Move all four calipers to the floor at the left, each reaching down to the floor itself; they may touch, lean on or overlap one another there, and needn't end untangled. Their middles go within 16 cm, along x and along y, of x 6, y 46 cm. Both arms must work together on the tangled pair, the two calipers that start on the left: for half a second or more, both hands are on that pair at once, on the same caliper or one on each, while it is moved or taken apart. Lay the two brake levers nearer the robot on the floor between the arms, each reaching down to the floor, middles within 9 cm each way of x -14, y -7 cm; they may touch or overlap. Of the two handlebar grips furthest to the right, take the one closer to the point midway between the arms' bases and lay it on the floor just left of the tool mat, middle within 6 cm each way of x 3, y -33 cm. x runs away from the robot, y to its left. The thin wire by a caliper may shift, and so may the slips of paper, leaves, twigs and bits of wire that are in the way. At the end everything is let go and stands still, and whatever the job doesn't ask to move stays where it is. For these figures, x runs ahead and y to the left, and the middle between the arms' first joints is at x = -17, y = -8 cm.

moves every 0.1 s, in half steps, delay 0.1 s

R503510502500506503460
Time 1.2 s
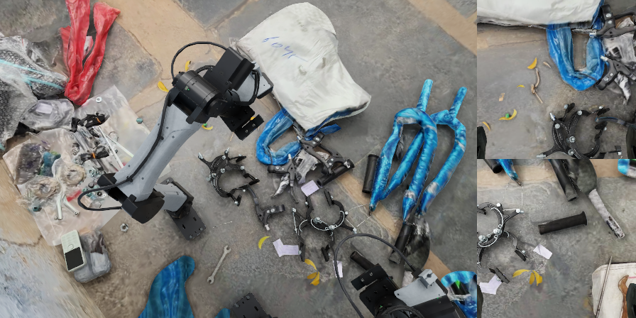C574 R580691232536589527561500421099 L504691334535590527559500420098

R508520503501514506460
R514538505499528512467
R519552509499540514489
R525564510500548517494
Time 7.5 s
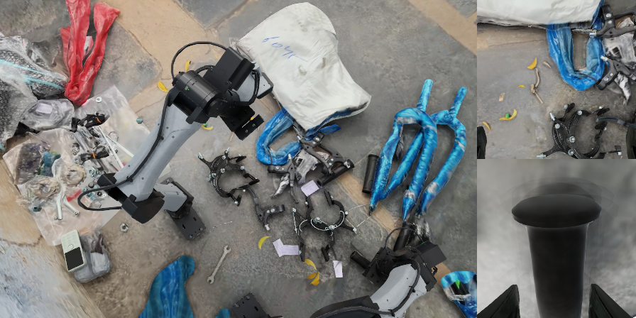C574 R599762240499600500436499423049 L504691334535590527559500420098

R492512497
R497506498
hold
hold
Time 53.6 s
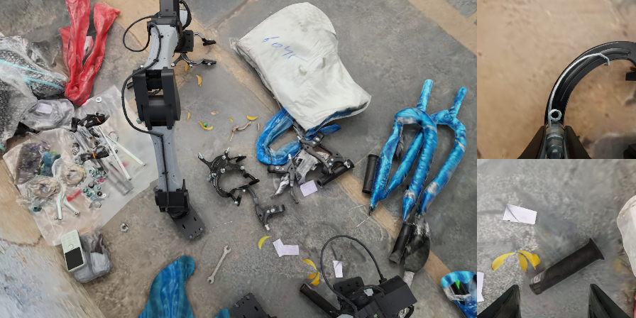C574 R571731225516599504528500404047 L452754421503592538600499496013

L489516502499494502490
L490512500
L490512500
L490512500
L490514500
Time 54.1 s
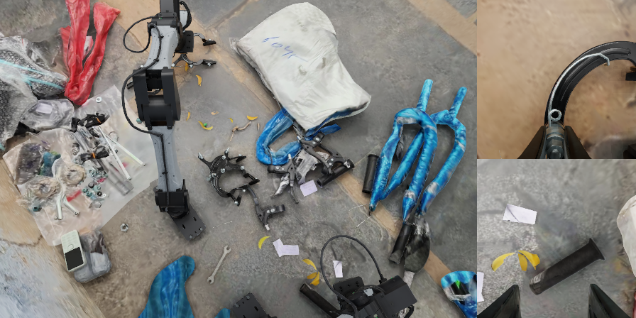C574 R571731225516599504528500404047 L452755421503592539600499496013

L492512501
L493512500
L491512499
L492512497
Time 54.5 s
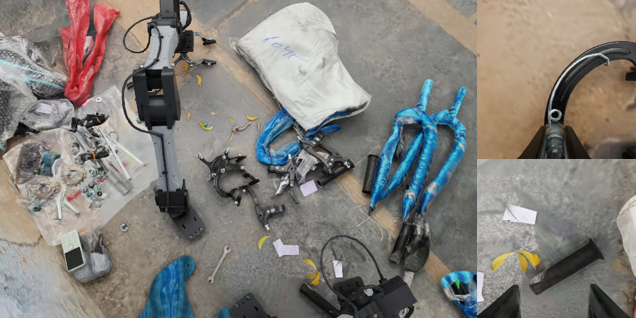C574 R571731225516599504528500404047 L452755422503592539600498498013

L492510497
L492510497
L492510497
L492510497
L492508497
L494508498
L495508496
L495508496
L495508496
L495508496
L495508496
L495506496
L495506496
L495506496
L495506496
L495506496
L495506496
R494500505502494501500 L495506496498500503527
R486500512504488501500 L495506496498500503527
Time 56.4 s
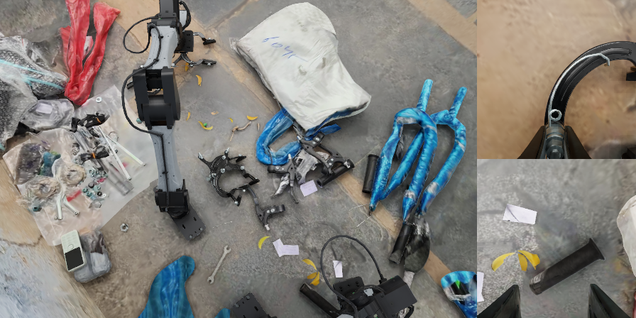C574 R571731225516599504528500404047 L451755422503592539600498498015

R475500524506478502500 L499482492496496499522
R464500533510470503500 L515438489498494489500
R455502539512464504500 L523396489499490484500
R449504542514460505500 L525374486496484482500
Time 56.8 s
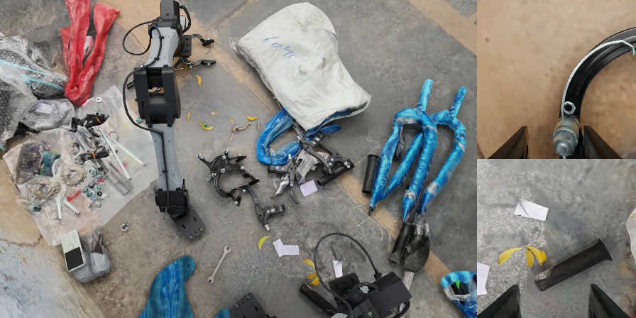C574 R567730228515598509539503408047 L447758420495594534600504502039

R449504547515456506500 L529372467493480480500
R447506548515456506500 L533386445488478479500
R447506548517456507500 L539420412480476476500
R446504550518454506500 L547422398482476477500
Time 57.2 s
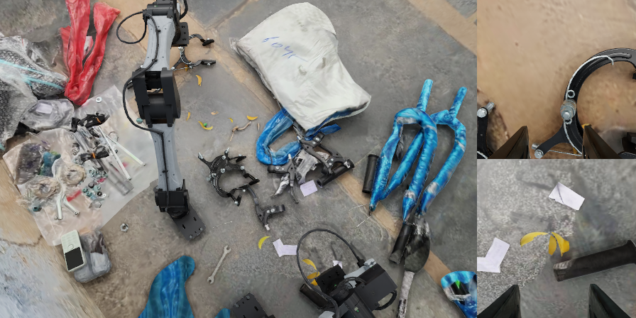C574 R559731235509598517558509419047 L447748417494596528599502512039

R451502551519454504500 L549414395489476477500
R451502553519454504500 L551410396495476479500
R451502553519454504500 L555414401498478479500
R451502553519454504500 L557426405498478479500
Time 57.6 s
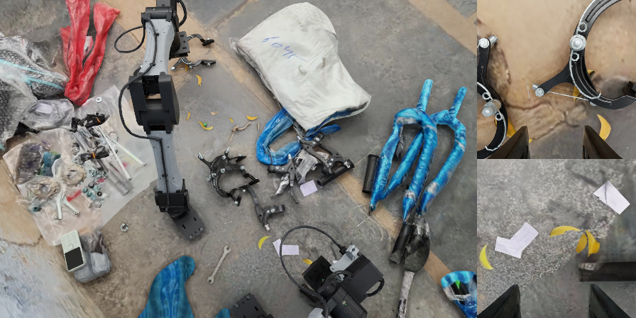C574 R551731242502597526574516434047 L449743402494598519597501524039

R450500552522454504500 L555434404495478479500
R448500554522456504500 L553438403495476479500
R448500554522456504500 L553438403495476479500
R448500554521454505500 L555438401496476478500
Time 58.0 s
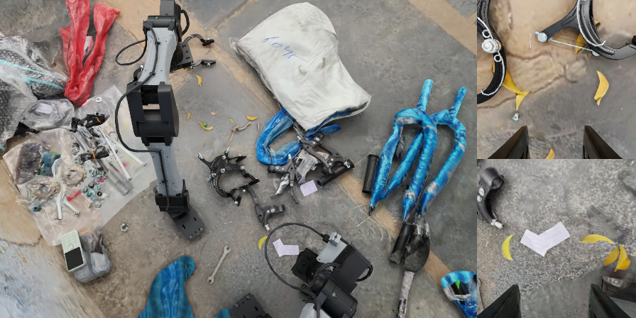C574 R544731249494594533586522453047 L452741389495599512594501535039

R451502553521454505500 L553438400496476478500
R450504555521454505500 L554442398495476476500
R448508554520454507500 L557444398495476476500
R448510554520454507500 L558448396492476477500
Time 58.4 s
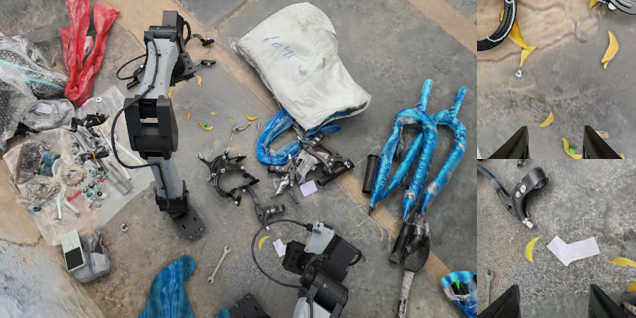C574 R537731255486592537593525472047 L454738378495599509590500543039

R448510554520454507500 L558450394490476476500
R448510554520454507500 L556452392490476476500
R448510554521454508500 L556458390489474475500
R447510553522454506500 L555460387489474475500
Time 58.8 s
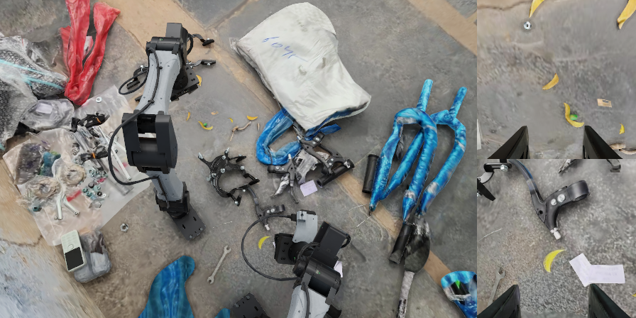C574 R529733263474588539596529498047 L457736363498600503584500554039

R447510553522454506500 L555466387489474475500
R444510553522452506500 L555468387489474475500
R447512553521454508500 L555472387488474476500
R447510553521454508500 L554476388488472476500
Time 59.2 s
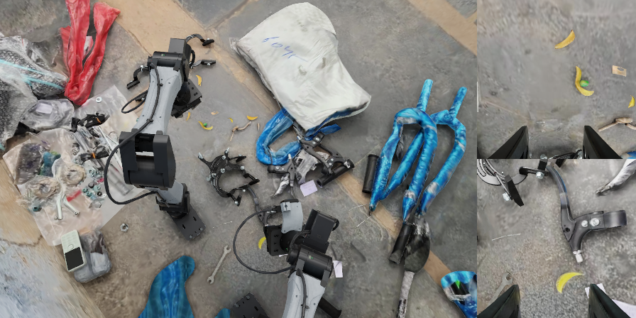C574 R521735269464585538593530520047 L461736349501600498578501562039

R448506554524454508500 L552480387486472475500
R450502555524454508500 L551484389486472475500
R463492547522466506500 L545480414489478477500
R468490544522470506500 L544482423489480477500
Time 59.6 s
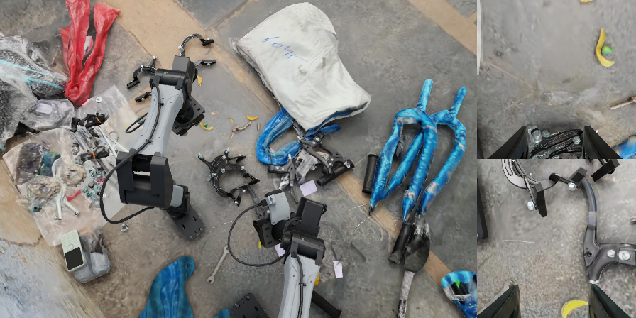C574 R515739275454582534586531540047 L464737336505600493572501570039

R473490537520474507500 L542482429490482480500
R472492534517476507500 L540486425490484480500
R475494531515478506500 L538482431490484480500
R478492526514482505500 L535480439493486480500
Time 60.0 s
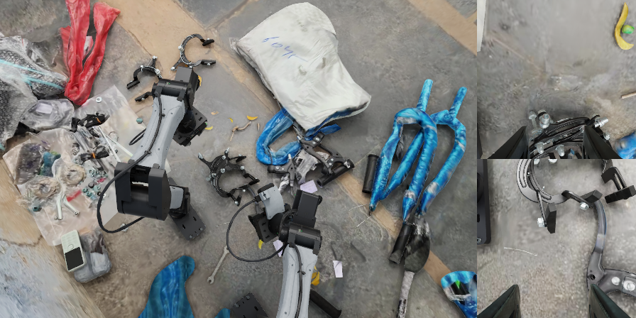C574 R512739277451580534582530549047 L466738331507599491568502573039

R481490523512484507500 L536480444491488481500
R484490523511486505500 L534482446491490481500
R483492520510488507500 L533480448491490481500
R483492520510488507500 L530480448491490481500
